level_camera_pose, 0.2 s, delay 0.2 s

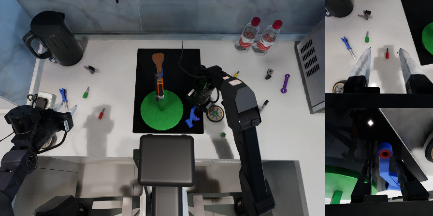R 132 915 314, -13 98 -15, 77 1 -64, 31. L -329 683 243, 16 62 77, 98 0 -21, 39. Camera 929, -1 95 32, 100 1 0
R533729328487598485577501436031 L418671311516562577598500479039

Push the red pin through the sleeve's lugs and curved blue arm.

R533729328487598485577501436000 L418671311517562577598500479039
